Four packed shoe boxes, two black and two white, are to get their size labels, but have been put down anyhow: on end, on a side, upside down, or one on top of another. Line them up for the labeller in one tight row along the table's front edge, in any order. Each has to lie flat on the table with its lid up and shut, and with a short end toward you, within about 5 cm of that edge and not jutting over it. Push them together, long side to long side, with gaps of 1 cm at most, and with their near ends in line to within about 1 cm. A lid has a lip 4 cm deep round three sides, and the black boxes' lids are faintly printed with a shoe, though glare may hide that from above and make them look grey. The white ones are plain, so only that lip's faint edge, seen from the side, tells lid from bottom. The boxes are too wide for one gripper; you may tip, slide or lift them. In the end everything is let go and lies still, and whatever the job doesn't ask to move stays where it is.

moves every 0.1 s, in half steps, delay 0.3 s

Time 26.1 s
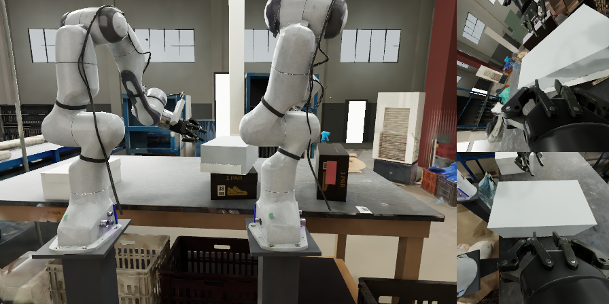C511 R533549576436575519528499596044e550446460 L471549594588541522484571432044e393446491

R488554529498494496500 L535542524
R488536529500496496500 L537524524
R486522529500496496500 L537516520
R479514525500494498500 L541512512
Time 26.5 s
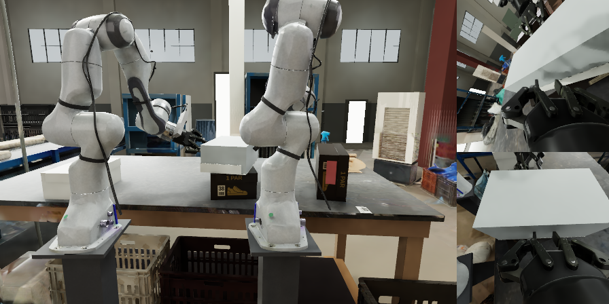C511 R528560577436575519528500596044e549445467 L474562592588542521483571431044e395449499

R471510522500494498500 L544512503500502500500
R459502514498490502500 L559504487498508498500
R442496509498488506500 L576496470498514494500
R422486499497484510500 L599488448495522490500
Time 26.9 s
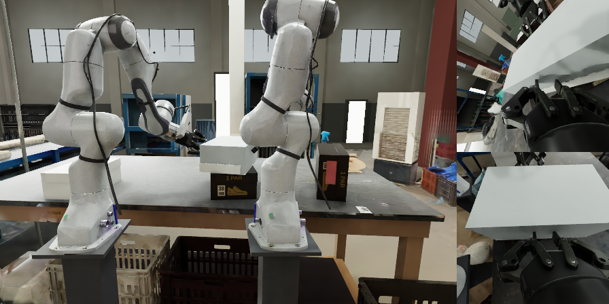C511 R527562578437575519528500596044e549444470 L477563593588542522483571431044e396450501

R403476490495482512500 L622480425493528486500
R403476490495482514500 L622480427493528486500
R403476490495482514500 L622480427493528486500
R403476490495482514500 L620480427493528486500
R403476490495482514500 L620480427493528486500
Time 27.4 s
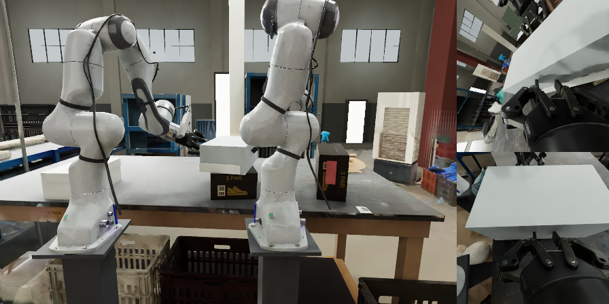C511 R527562578437575519528499596044e549444470 L477563593588542523483571431044e396450501

R403476490495482514500 L620480427493528486500
R403476490495482514500 L620480427493528486500
R403476490493482514500 L620480427493528486500
R403476492493484514500 L620480427493528486500
R405462493495484514500 L620464429493528486500
R408450495495484514500 L620450433495526484500
R412436495495484514500 L616436433493526486500
R416422497493484514500 L614420435491526486500
R416410497491486513500 L604406436489526487500
R416404501489486513500 L597400438485524489500
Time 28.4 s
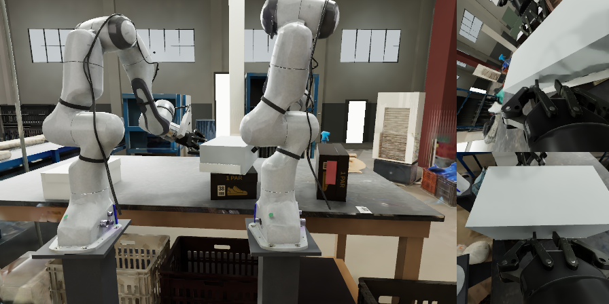C511 R527561578436575519527499596044e549444470 L477562593588543523483571432044e396450501

R406402503485486513500 L583400439481524491500
R396404506483484515500 L573402440479522491500
R385410513479484515500 L559408441476520493500
R377418515475482515500 L551412441472520494500
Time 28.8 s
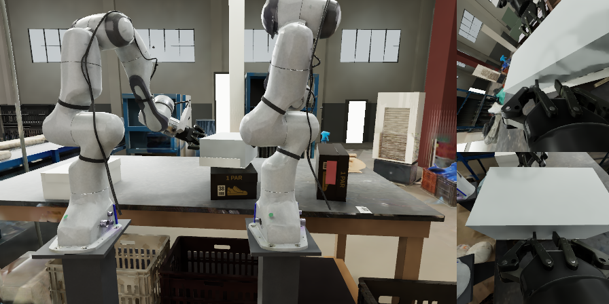C511 R526553579434574516525502597044e549445468 L476554594588543521483569430044e395448496

R367424520469482518500 L541416442466518494500
R361432526467480518500 L533420444462518496500
R352440533463478520500 L525426450460516498500
R344446539463478522500 L520428457458514500500
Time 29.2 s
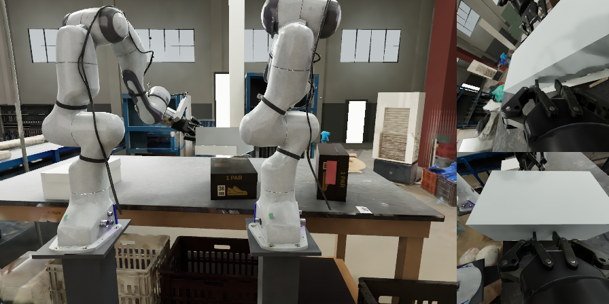C511 R521544581431571511525510596044e549444468 L471546595586546520483563425044e393446490

R334446548459478524500 L510430465454512503500
R327446550455478527500 L502432472452510503500
R319446555451480527500 L493432478446508503500
R313446555447480527500 L485434483442506503500
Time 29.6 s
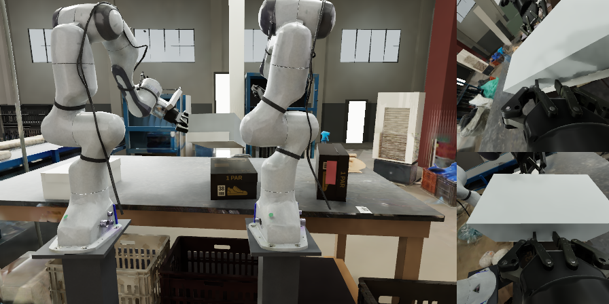C511 R512536583426567498520526595044e547444475 L462539595585551514485549414044e390445485

R305448557443480527500 L475438489438504504500
R301450560439480528500 L468442498434502502500
R293456564435480526500 L458448506428502502500
R289464566431482524500 L451456515424500500500
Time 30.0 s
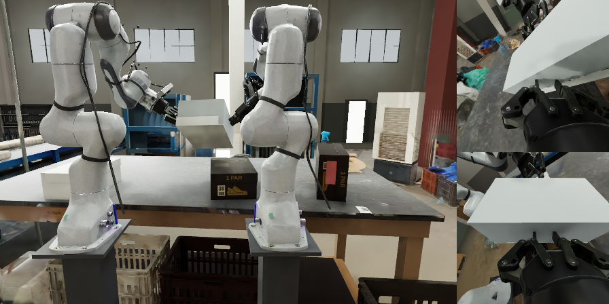C511 R495528589419555479512550585044e541446493 L444530597582558506489525404044e387445484

R286474568427482522500 L445466523420500499500
R286482568427484520500 L440474530418500499500
R285494567425484518500 L438484534418500497500
R287500564425486516500 L436492538418500495500
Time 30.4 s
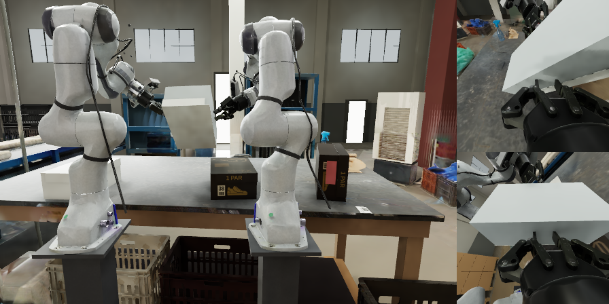C511 R478521596416540463505573569044e534452509 L427524598580559496497497400044e384446489

R291512560427488512500 L438504542419498493500
R295522558426488510500 L440512544419498491500
R311546549434490510500 L454538543427500488500
R324568542442490509500 L466560544433502488500
